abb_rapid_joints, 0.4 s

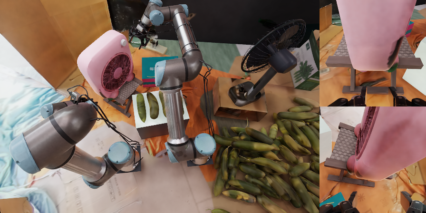R joints 95 -43 38 -75 -56 32, 731 128 440, -19 55 -81, 54 75 38, 76. L joints 126 -83 136 -156 -133 250, 379 437 301, 54 -46 -71, -64 -77 1, 40. Camera -196 16 1249, 46 -2 -89, -9 -100 -2
T_ROB_R: MoveAbsJ [95.0,-43.0,38.3,-75.4,-55.7,32.0], vmax, fine, tool0;
T_ROB_R: g_MoveTo 76.0;
T_ROB_L: MoveAbsJ [125.9,-83.2,135.8,-156.1,-133.4,249.7], vmax, fine, tool0;
T_ROB_L: g_MoveTo 40.2;

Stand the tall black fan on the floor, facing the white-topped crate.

T_ROB_R: MoveAbsJ [89.9,-58.4,63.1,-88.6,-74.0,40.5], vmax, fine, tool0;
T_ROB_R: g_MoveTo 87.6;
T_ROB_L: MoveAbsJ [129.0,-86.6,134.3,-148.4,-134.0,253.7], vmax, fine, tool0;
T_ROB_L: g_MoveTo 87.3;
